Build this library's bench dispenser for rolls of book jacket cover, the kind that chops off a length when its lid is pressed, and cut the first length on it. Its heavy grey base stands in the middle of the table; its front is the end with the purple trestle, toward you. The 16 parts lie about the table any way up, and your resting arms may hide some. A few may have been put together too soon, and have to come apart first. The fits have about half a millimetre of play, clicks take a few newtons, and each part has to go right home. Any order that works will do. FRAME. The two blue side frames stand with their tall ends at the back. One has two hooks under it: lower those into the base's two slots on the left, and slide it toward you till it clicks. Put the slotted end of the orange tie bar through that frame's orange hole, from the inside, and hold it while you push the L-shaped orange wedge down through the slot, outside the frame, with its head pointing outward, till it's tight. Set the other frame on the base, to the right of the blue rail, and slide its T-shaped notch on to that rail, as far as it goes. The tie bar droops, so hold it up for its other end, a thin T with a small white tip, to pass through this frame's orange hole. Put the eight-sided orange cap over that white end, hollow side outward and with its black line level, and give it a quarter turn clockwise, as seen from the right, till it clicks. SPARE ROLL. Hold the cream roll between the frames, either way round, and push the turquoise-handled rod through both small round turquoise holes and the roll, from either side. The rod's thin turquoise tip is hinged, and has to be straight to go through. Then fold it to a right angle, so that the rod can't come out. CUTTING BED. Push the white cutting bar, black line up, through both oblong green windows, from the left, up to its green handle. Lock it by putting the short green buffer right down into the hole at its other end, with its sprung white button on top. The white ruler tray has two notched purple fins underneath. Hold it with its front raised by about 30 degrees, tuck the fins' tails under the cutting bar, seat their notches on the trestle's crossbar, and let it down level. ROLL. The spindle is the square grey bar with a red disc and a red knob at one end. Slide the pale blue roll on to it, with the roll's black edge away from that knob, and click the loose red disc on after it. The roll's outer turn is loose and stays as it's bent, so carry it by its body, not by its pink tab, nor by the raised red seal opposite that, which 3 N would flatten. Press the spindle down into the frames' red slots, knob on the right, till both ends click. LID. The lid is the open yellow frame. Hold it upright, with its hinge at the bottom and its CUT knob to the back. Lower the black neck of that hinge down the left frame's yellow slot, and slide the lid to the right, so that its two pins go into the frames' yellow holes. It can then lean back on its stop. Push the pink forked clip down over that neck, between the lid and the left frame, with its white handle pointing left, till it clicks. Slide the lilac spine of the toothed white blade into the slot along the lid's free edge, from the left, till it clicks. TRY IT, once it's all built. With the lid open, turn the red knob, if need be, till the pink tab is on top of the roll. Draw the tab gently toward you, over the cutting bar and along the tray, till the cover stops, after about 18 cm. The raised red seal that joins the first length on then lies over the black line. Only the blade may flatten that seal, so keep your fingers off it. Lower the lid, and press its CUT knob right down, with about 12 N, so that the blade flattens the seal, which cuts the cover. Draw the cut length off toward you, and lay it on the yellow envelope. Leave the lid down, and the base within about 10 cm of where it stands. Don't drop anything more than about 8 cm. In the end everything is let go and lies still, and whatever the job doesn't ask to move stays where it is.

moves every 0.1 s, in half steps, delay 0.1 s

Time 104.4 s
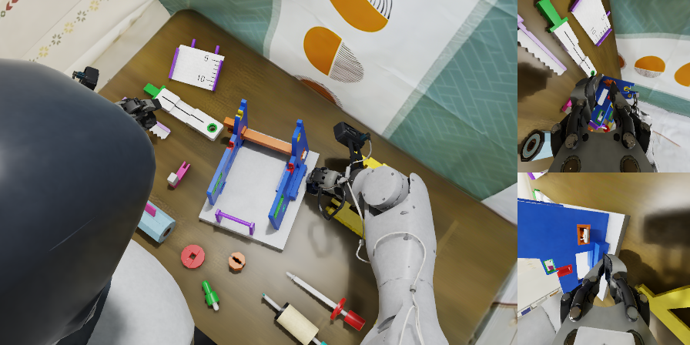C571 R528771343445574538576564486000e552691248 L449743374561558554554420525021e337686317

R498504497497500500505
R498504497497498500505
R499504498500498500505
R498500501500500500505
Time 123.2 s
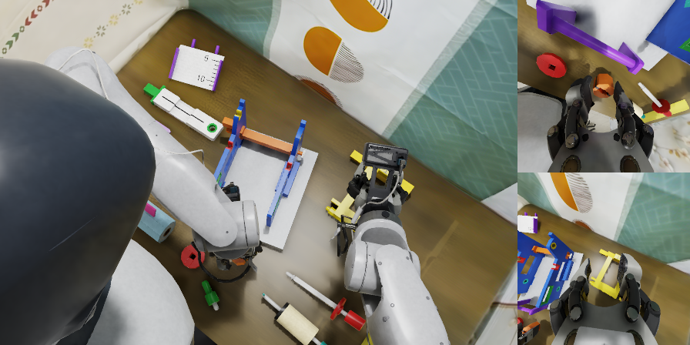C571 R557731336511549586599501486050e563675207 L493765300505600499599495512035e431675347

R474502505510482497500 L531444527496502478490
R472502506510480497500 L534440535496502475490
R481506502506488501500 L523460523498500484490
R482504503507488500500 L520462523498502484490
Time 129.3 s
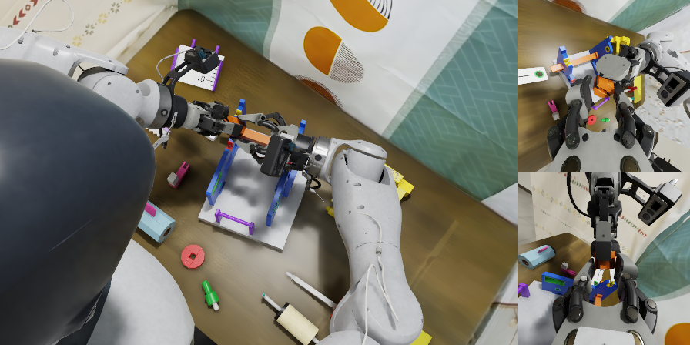C571 R489724354406494533531453582036e544692262 L492722353574566510559442444035e372651358

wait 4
L502500499500502500514
L502500499500502500513
L500500500500500500510
hold
hold
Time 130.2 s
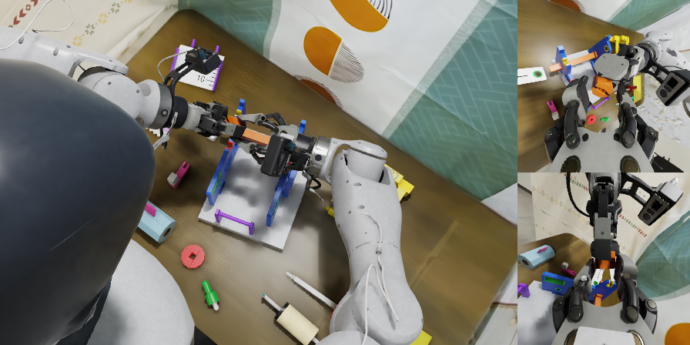C571 R489724354406494533531453582036e544692262 L492722352574566509559442444047e371651358

hold
hold
L487490500
L478480497
L464466495
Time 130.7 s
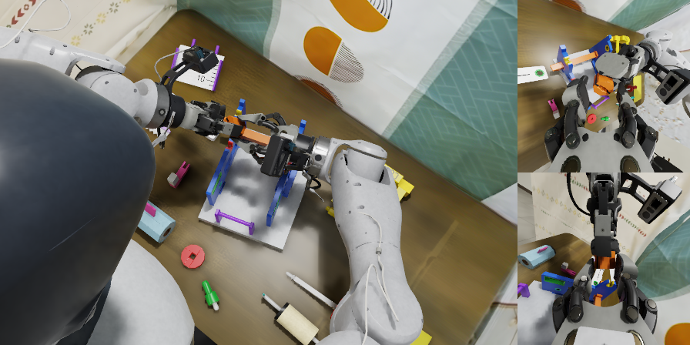C571 R489724354406494533531453582036e544692261 L489720352574567509559442444047e368650357

L451456495
R524502492501504494490 L460478520510500500500
R549506485500510487490 L475504544520500503500
R568512481501512484490 L478520554520498507500
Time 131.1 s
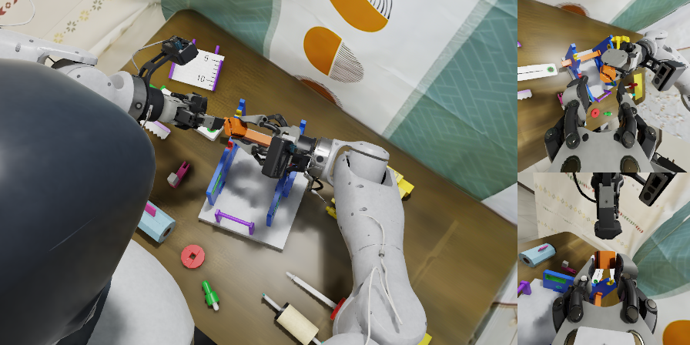C571 R493725352407499535531451581036e547691258 L482716355574566513559447440047e360648353

R573512480501512484490 L479520561523498507500
R570514482500514483490 L479520558522498506500
R568520484500514480490 L477522560522498506500e491512494
R566526485502514479490 L475522567525498506500e491514494
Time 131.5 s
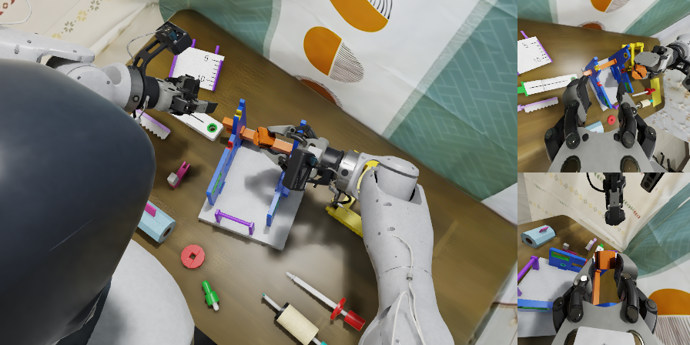C571 R507728349411510544532447578036e553688250 L478720368570566526562461432047e359649353

R560526487501514482490 L476522558520498507500
R556530491500514483490 L476522558522498509500
R554536495500514480490 L474526562524498509500
R546536495500514480490 L478522557522500506500
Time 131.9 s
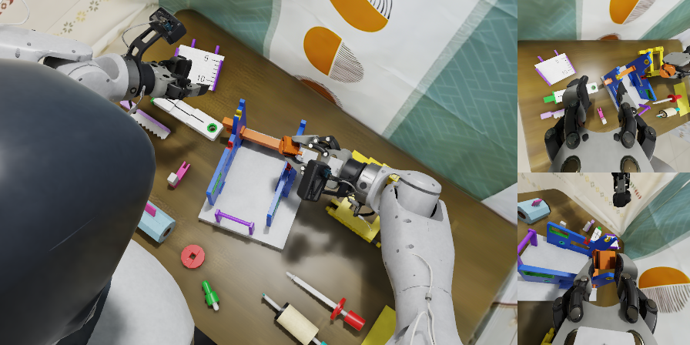C571 R519735348418523553532442575036e557686243 L473724381567564538564476427047e359650353

R545538496500514480490 L478524557520500507500
R543544497500514480490 L476526561523498507500
R539540498500512483490e500512480 L478524554522498506500
R534548502500514480490e497516482 L481522544518500507500e501516502
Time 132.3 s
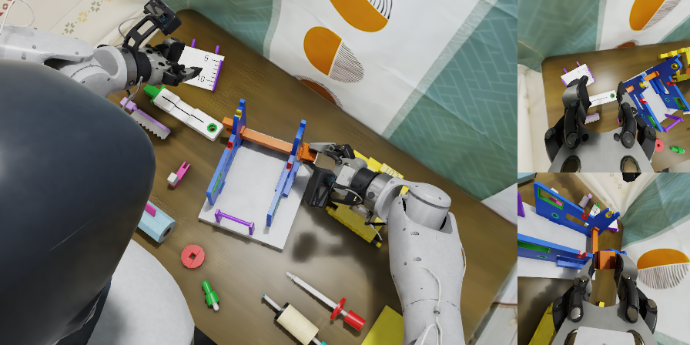C571 R527743347427533560530438572036e558686240 L469727391564560548565490425047e359651353

R534558509502518479490 L483518543516500505500e501516502
R524548505500512483490 L487514532512498503500
R513548508499510486490 L494508515
R511550514501512484490 L500504500
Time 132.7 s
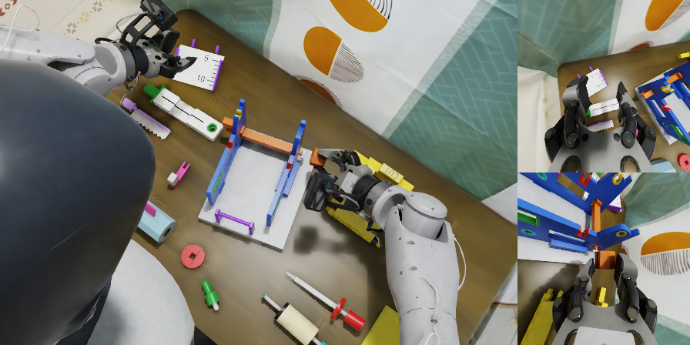C571 R535754350440543568528432568036e557689238 L466730399562557554566500425047e360653353

R504552512498510487490
R500538507497506490490
R496530508500504493490
R492526509501504494490
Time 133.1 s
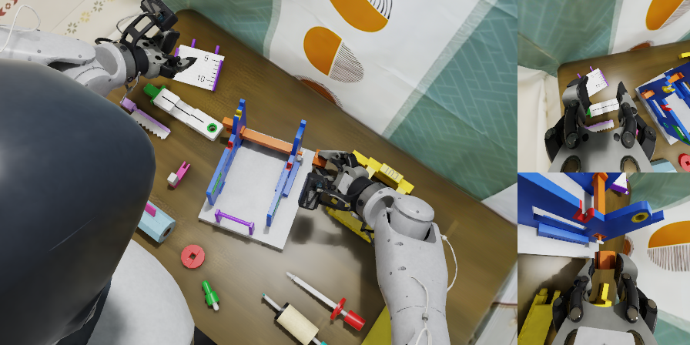C571 R536761352448548571527430567036e556691239 L466730399562557554566500425047e360653353

R490524507499504496490
R492518506499502496490
R494516505499502496490
R495514504
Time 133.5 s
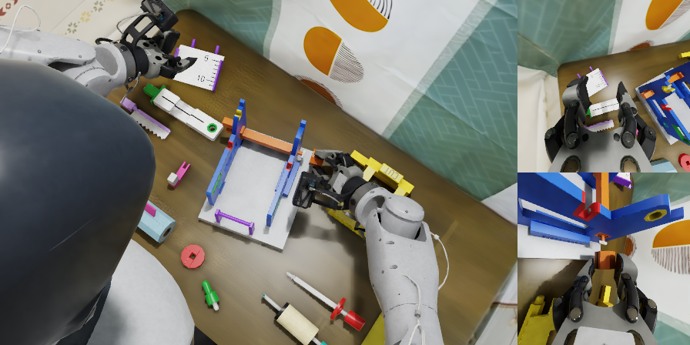C571 R535765354452550572526429566036e555693240 L466730398562557554566500425047e360653353

R490510503
R488506504
R488504504
R491504502
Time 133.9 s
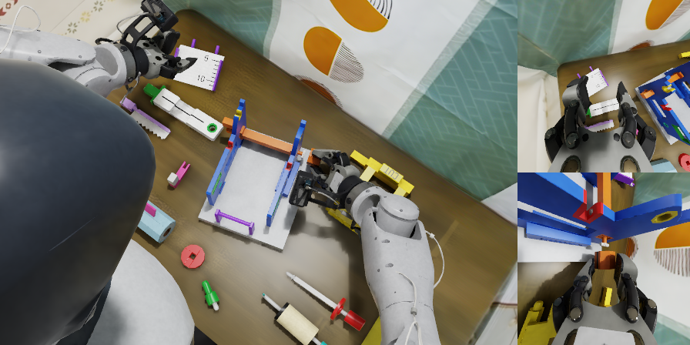C571 R533766355452550572526430566036e554693241 L466730398562557554566500425047e360653353

R494502499
R496502498
hold
hold
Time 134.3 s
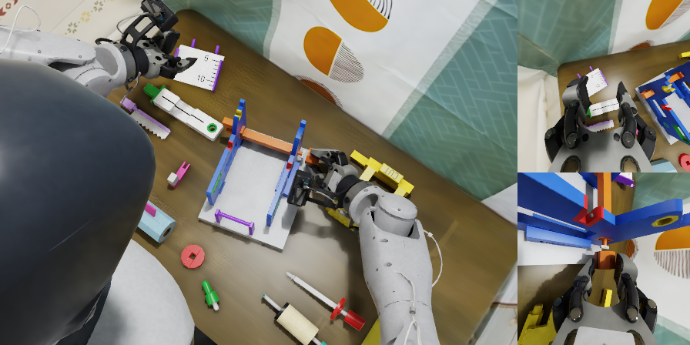C571 R533766355452550572526430566036e554694241 L466730398562557554566500425047e360653353

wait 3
R497500502
R492500503
R489500506
R486498505500500500490
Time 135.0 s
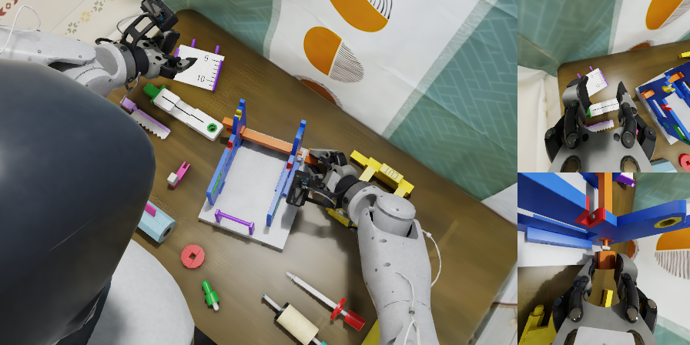C571 R532767355452550572525430566036e554694241 L466730398562557554566500425047e360653353

R489498506
R488498504
R490498503
R491498502
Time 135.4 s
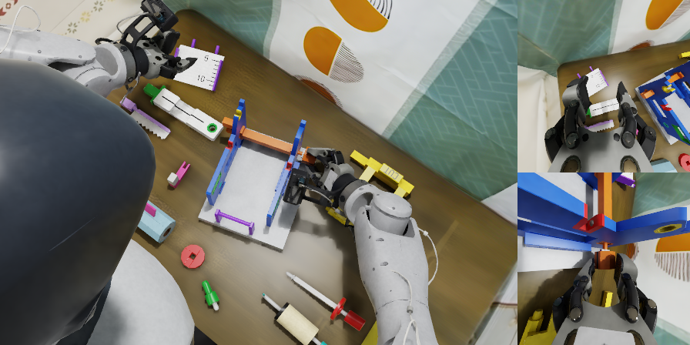C571 R531766356453551572525429566036e553694241 L466730398562557554566500425047e360653353

R491498502
R491498502
R491498502
R491498502
R491500502
R491500502
R491498502
R491498502
R491498502
R491498502
R491498502
R494498499
R495496496
R496496498
R497496500
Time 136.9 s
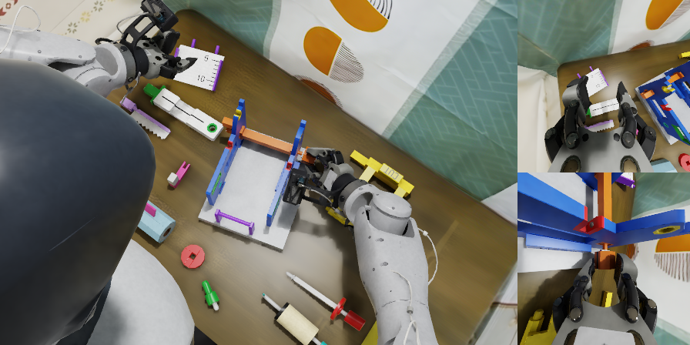C571 R531766356453551572525429566036e554694241 L466730398562557554566500425047e360653353

R497498502
R497500502
R497500502
R496500501
R496500501
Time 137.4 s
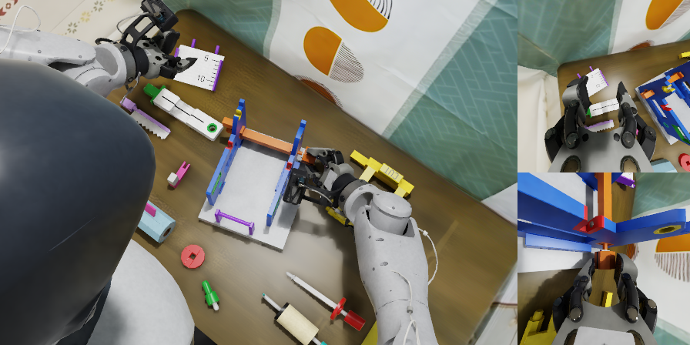C571 R531766356453551572526430566036e553694241 L466730398562557554566500425047e360653353

R494500499
R494500499
R493500498
R493498500
R493498500
R493498500
R493498500
R493498500
R493498500
R493498500
R493498500
R493498500
R493498500
R493498500
R493498500
R493498500
R493498500
R493498500
R496498501
R499498498
R500498497
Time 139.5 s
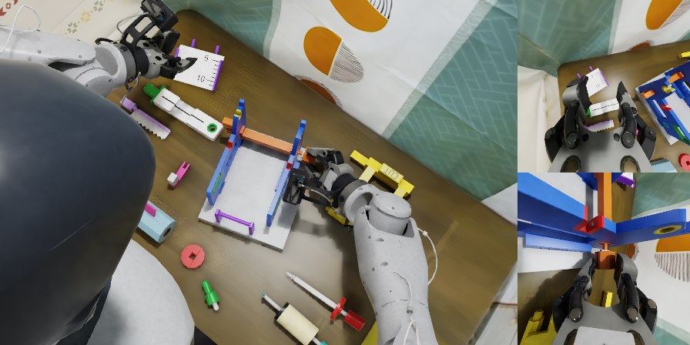C571 R531766356453551572526430566036e554694241 L466730398562557554566500425047e360653353

R503498498
R503500498
R504500499
R507500500
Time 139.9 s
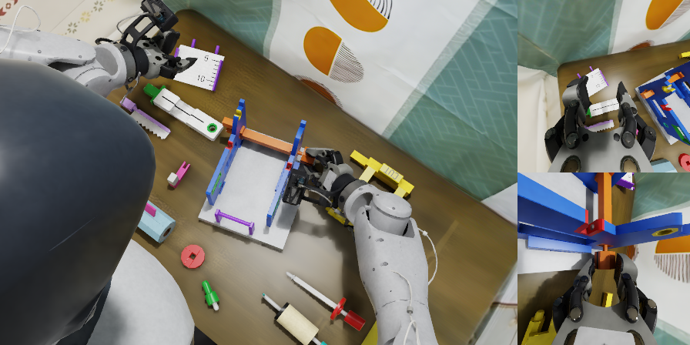C571 R530766355452550572526430566036e554694241 L466730398562557554566500425047e360653353

R509500498
R509502498
R507502500
R507500500
R504500499
hold
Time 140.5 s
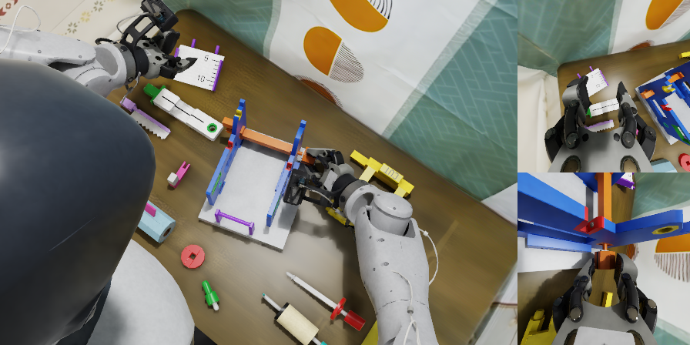C571 R531766355452550572526430566036e554694241 L466730398562557554566500425047e360653353

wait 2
R498500501
R494500502
R492500503
R488500504
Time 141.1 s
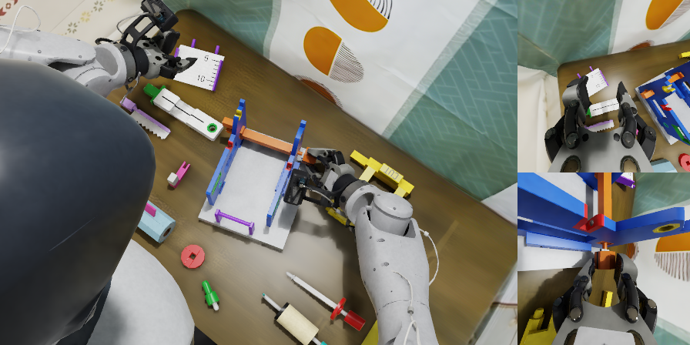C571 R531766355453551572525430566036e554694241 L466730398562557554566500425047e360653353

R490500503
R491500502
R493500500
R493500500
R491500502
R491500502
R493500500
R493500500
R493500500
R493500500
R493500500
R493500500
R493500500
R494500499
R496502495
R495500496
R496498498
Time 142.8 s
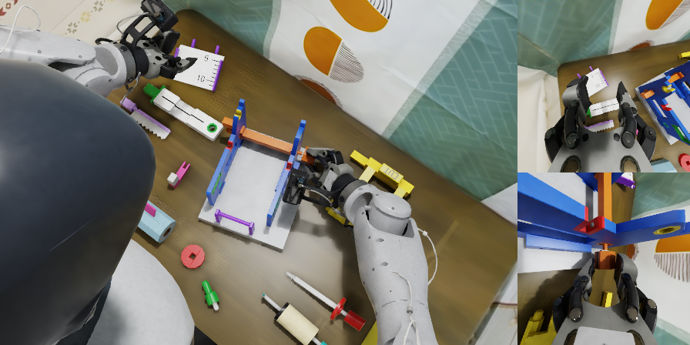C571 R531766355453550572525429566036e554694241 L466730398562557554566500425047e360653353

R497498500
R498498501
R500498503
R501500504
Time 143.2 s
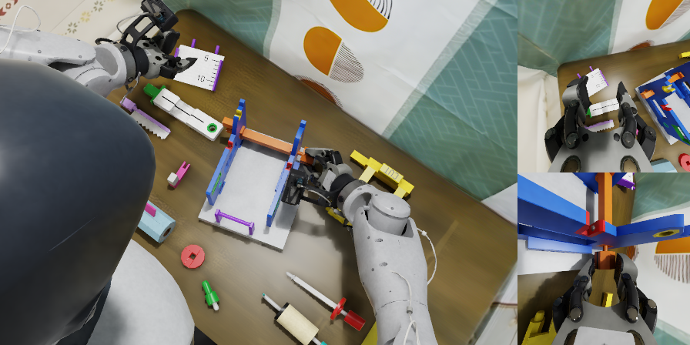C571 R530766356452550572525429566036e553694241 L466730398562557554566500425047e360653353

R502502503
R504502502
R503502500
R503504498
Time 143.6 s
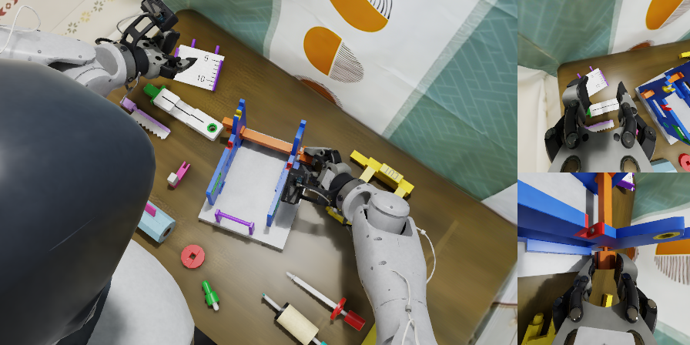C571 R529766356452550572525429566036e553694241 L466730398562557554566500425047e360653353

R502502499
R502500499
hold
R504500499
R504500499
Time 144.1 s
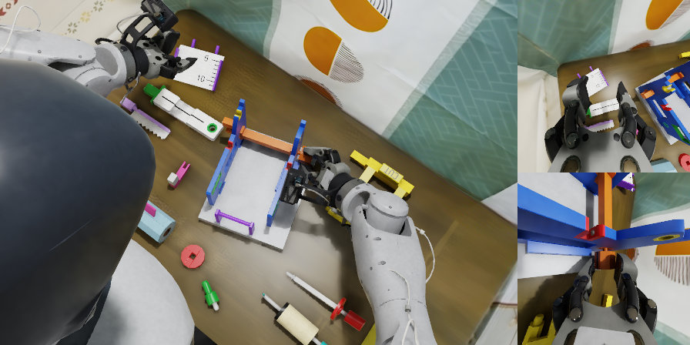C571 R529766356452550572525429566036e553694241 L466730398562557554566500425047e360653353

R506500498
R504500499
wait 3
R498500501
R492500503
R488500504
R484500505499500498490
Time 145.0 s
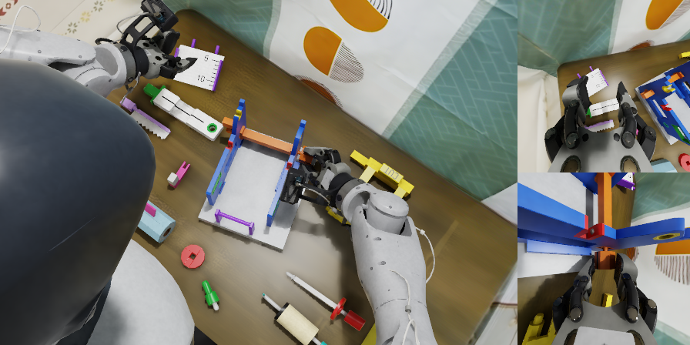C571 R529766356453551572525430566036e553694241 L466730398562557554566500425047e360653353

R488500504
R491500502
R496500501
hold
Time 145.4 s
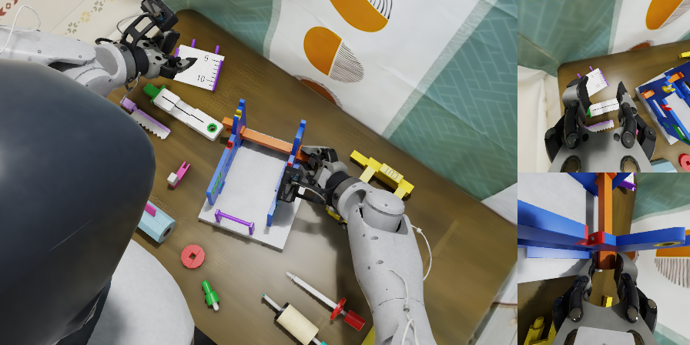C571 R528766357453551572525430567036e553694242 L466730398562557554566500425047e360653353

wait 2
R497500500
R500500500
R502500499486500505490
R500500497474500509490
R500500500470500510490
R501500502467500513490
R501500502467498513490
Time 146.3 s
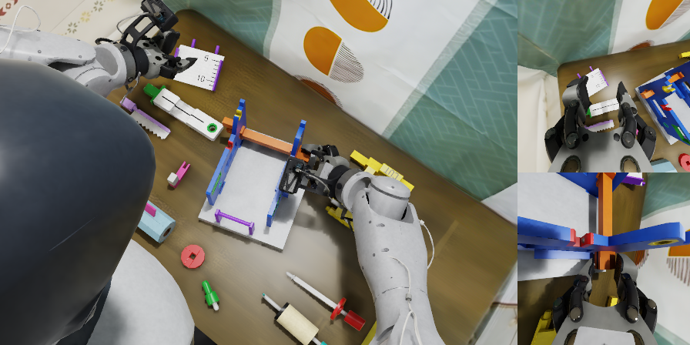C571 R527766356448561560531448580036e552692247 L466730398562557554566500425047e360653353

R501500502467498513490
R501500502467500513490
R501500502466500511490
R501500502468500511490
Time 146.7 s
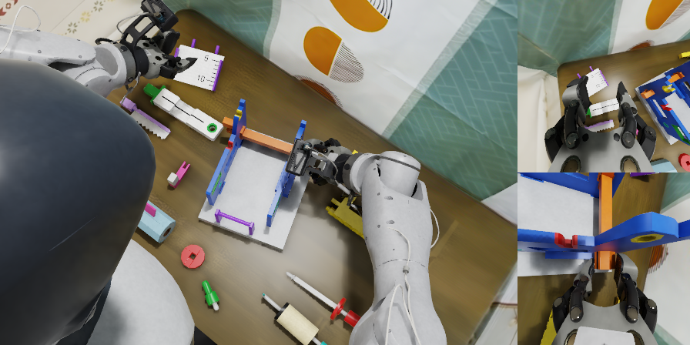C571 R527767355441569543534473590036e548689258 L466730398562557554566500425047e360653353

R500502503470500510490
R500502503482500506490
hold
hold
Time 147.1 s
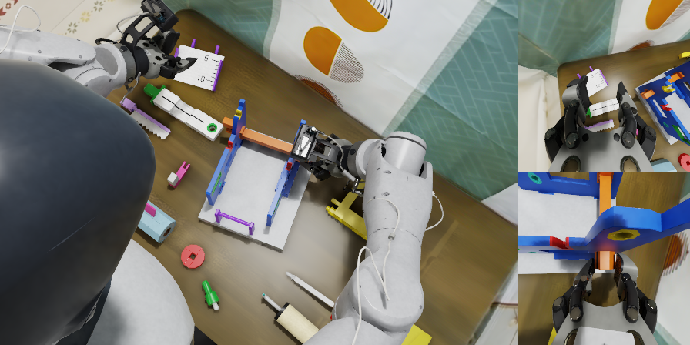C571 R527767355438571533535487593036e543686267 L466730398562557554566500425047e360653353

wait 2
R500500500
R499500498
R499500498500498500514
R499500498498498501511e498494507
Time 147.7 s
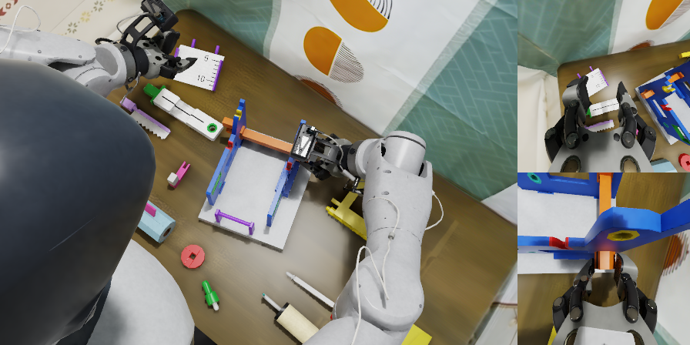C571 R527767355437571533535487593037e543686267 L466730398562557554566500425047e360653353

R500500500498500501508
R503498500
hold
hold
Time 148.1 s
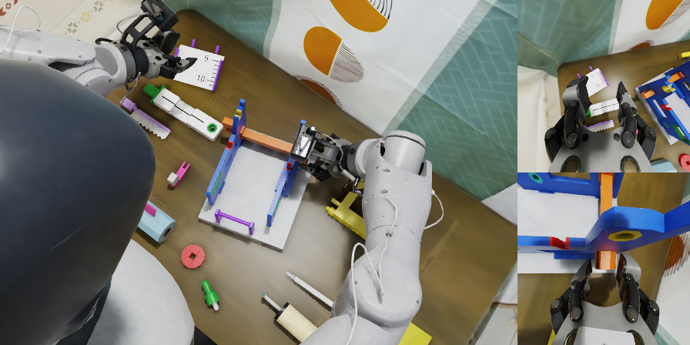C571 R527767355437571532535488593046e543685268 L466730398562557554566500425047e360653353

R504492499
R512490496
R522478489502502496500
R530468483504502495500
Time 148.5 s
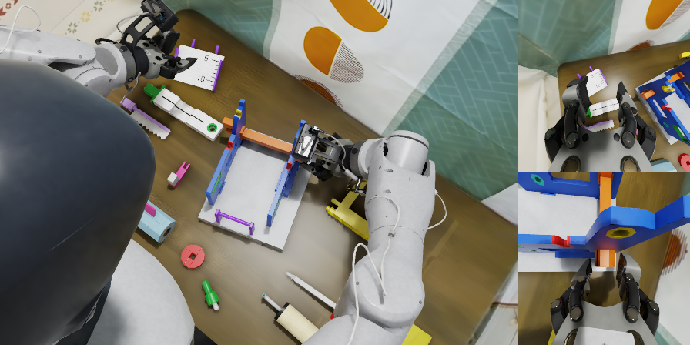C571 R529765354438572533535488593046e546684265 L466730398562557554566500425047e360653353

R525468483512506489500
R519480488517510480500e558468428
R501490484520508477500e550470430
R500502480519508473500
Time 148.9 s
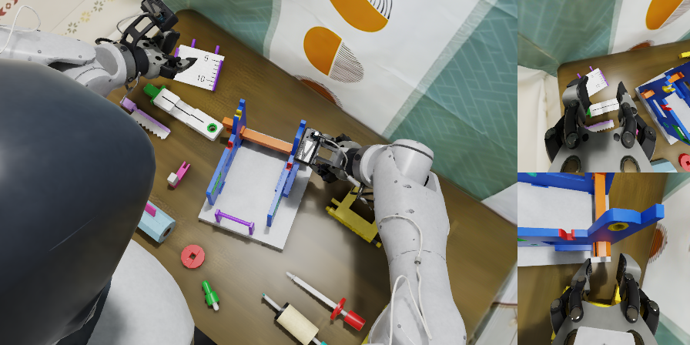C571 R533761353451575545538471588046e556680253 L466730398562557554566500425047e360653353

R494502482521510474500
R491502484521512474500
R491502484521510474500
R488502484521510474500
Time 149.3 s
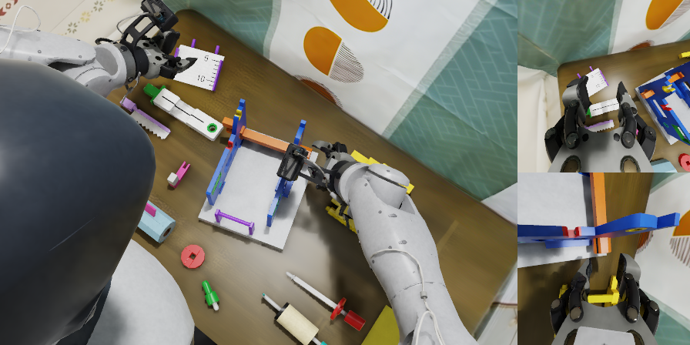C571 R533760352469574559537452579046e560679243 L466730398562557554566500425047e360653353

R490506483521510474500
R487508482521510474500
R490508483521510474500
R487510482519510476500
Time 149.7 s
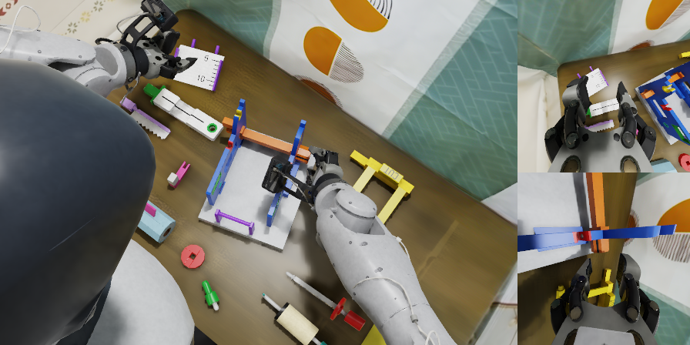C571 R533759351492565576530429564046e561682236 L466730398562557554566500425047e360653353

R488510484514508479500
R485510486512506483500
R488508491507502492500e492520493
R488510491e495512494
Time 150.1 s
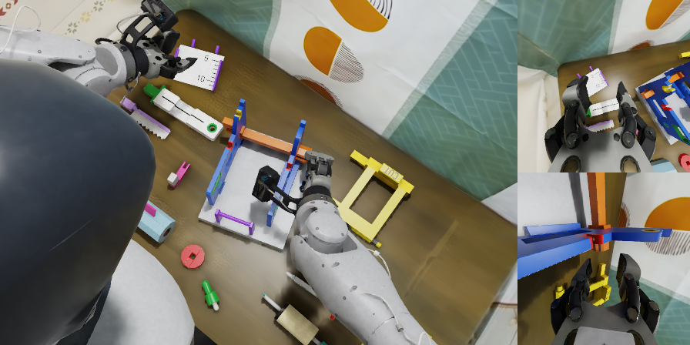C571 R532760349504558581523420556046e560685235 L466730398562557554566500425047e360653353

R498504497
hold
hold
R498510511
R500516523
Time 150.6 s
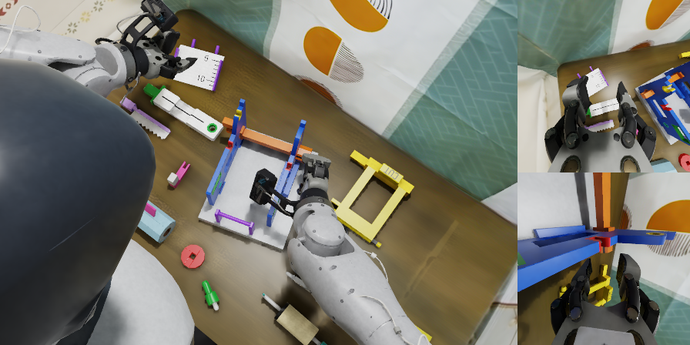C571 R531761349504558581524420556046e559686235 L466730398562557554566500425047e360653353

R500514520
R499512516
R498512514
R498512514
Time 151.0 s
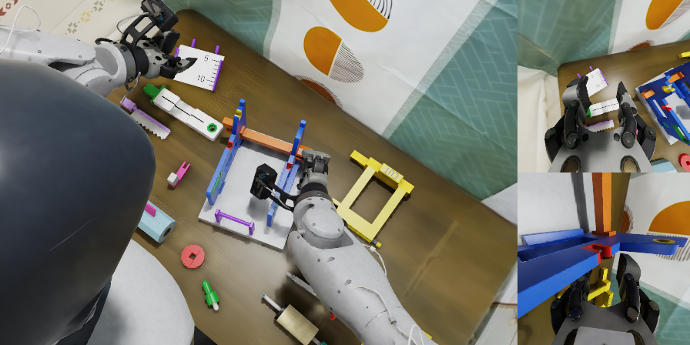C571 R532764353504558581523420556046e558688238 L466730398562557554566500425047e360653353

R498510514498498501500
R500510513
R501508512
R500508513
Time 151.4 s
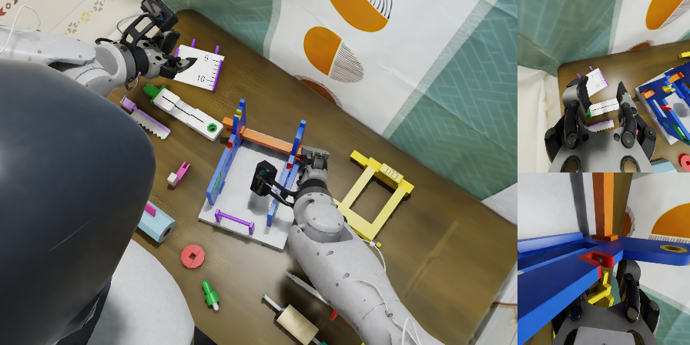C571 R532765355503558581523421556046e557688240 L466730398562557554566500425047e360653353

R499506508
R500502503501500502460
R500502500501500502460
R500502500500500500466
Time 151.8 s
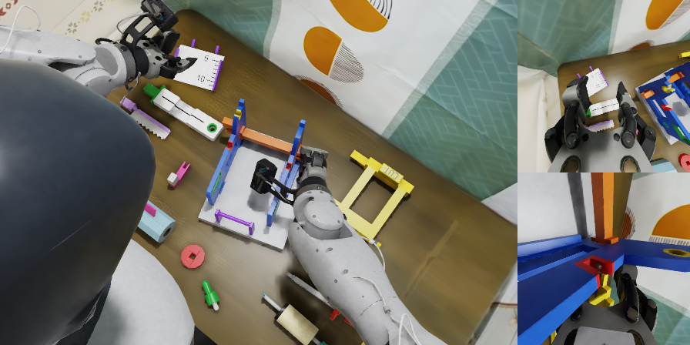C571 R531766356502558581524421556035e556689241 L466730398562557554566500425047e360653353

R500500500500500500466
R500500500500500500466
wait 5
R499500498
R499502498488500504490
R499502498477500510490
R497500500473500511490
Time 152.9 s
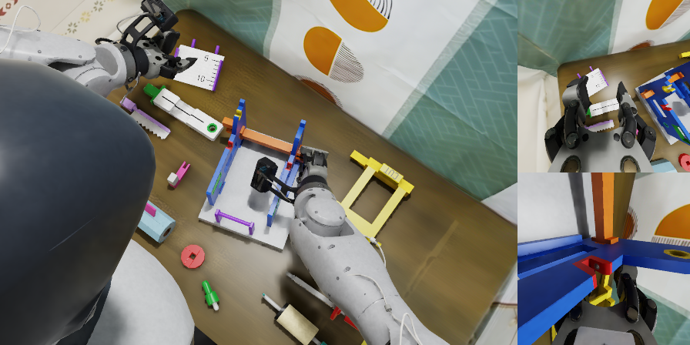C571 R531766356500565576527426562035e557688243 L466730398562557554566500425047e360653353

R500500500470500510490
R498500501470500510490
R498500501471500512490
R498500501470498513490
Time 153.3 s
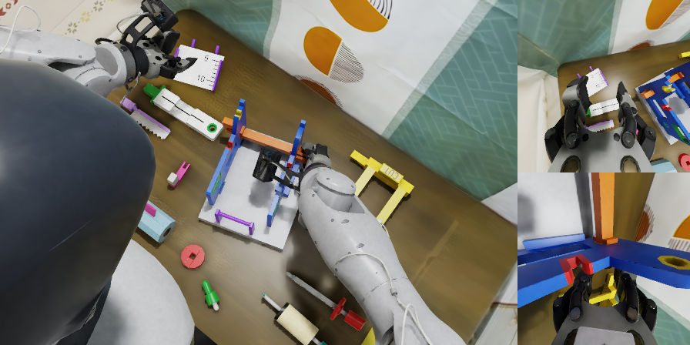C571 R531767355494580560532445577035e556684248 L466730398562557554566500425047e360653353

R498500501468498511490
R498500501470500510490
R498500501470500510490e479498541
R498502501468500511490
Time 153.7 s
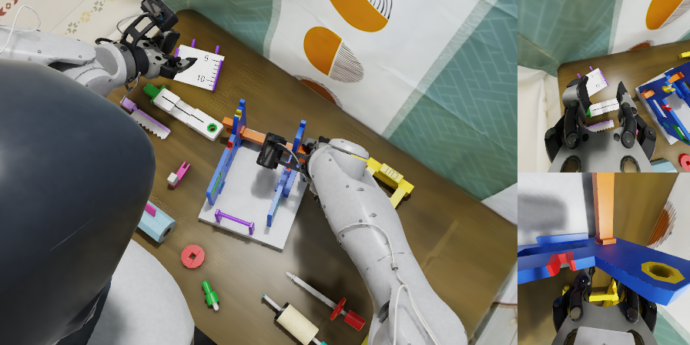C571 R531767354487591540535467587035e553682256 L466730398562557554566500425047e360653353

R498502501470500513490
R498500501473500511490
R498502501474500509490
R500502503486500505490e479482536
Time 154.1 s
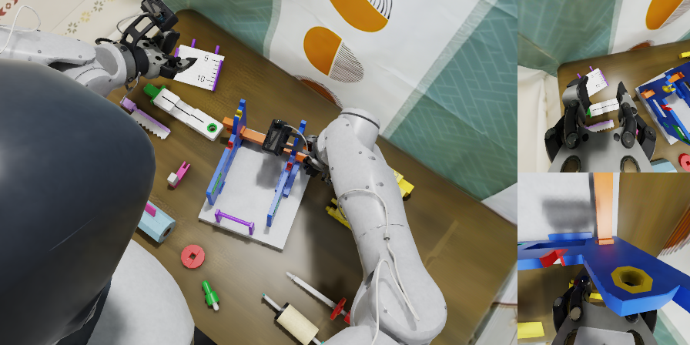C571 R531767354478595520537489592035e548680265 L466730398562557554566500425047e360653353

R498500504e494486515
hold
hold
hold
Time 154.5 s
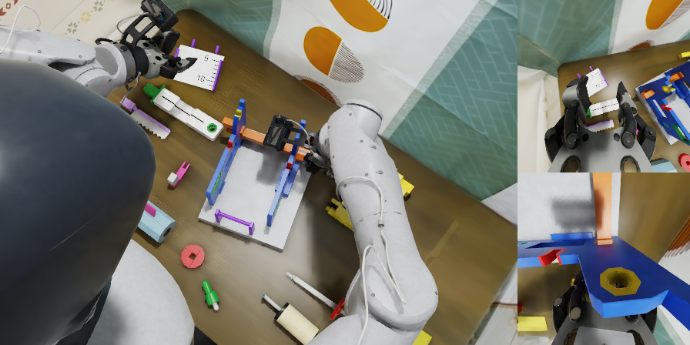C571 R531767354478596519538490592035e546679268 L466730398562557554566500425047e360653353

hold
R500502500500500500514
R500502500500500500512
R500500500500500500510
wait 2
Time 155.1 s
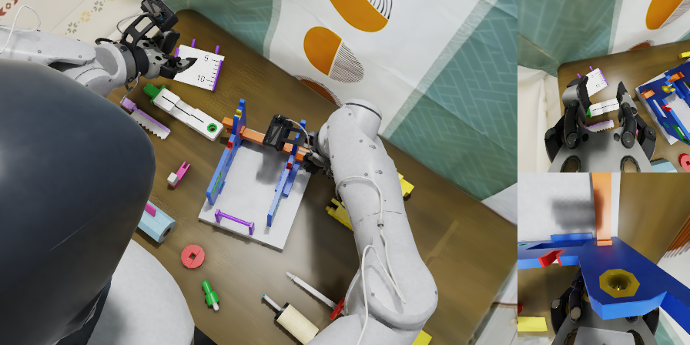C571 R530767354478596519538490592046e547678268 L466730398562557554566500425047e360653353

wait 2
R502494499
R503488498
R508466494
R513446490
R528432484508500497500e545446463
